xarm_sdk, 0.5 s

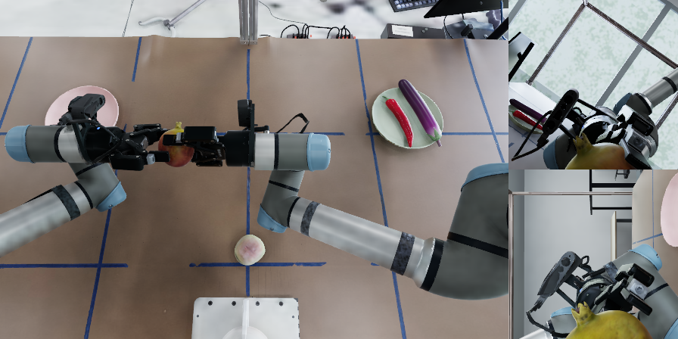R 426 147 277, 2 100 0, 0 0 -100, 74. L 432 139 279, -1 -100 0, -82 1 57, 87. Camera 182 -15 799, 35 -1 -94, -2 -100 1
right.set_servo_cartesian([425.8, 147.4, 277.5, -90.2, 0.2, -1.3])
right.set_gripper_position(718)
left.set_servo_cartesian([432.0, 138.8, 279.4, 90.3, -55.1, -1.0])
left.set_gripper_position(841)

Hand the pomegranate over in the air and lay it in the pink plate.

right.set_servo_cartesian([425.8, 147.4, 277.3, -90.1, 0.1, -1.3])
right.set_gripper_position(327)
left.set_servo_cartesian([430.5, 127.3, 279.3, 90.3, -55.1, -1.1])
left.set_gripper_position(461)
